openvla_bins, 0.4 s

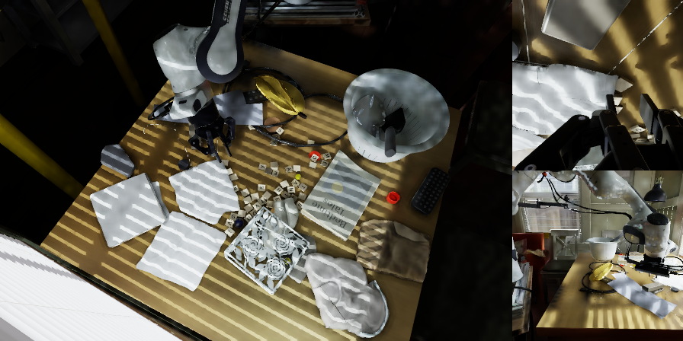R -92 -43 917, 32 77 55, 83 -51 23, 31. Camera 834, 0 -45 -89

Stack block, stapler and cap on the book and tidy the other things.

128 129 130 127 128 128 90
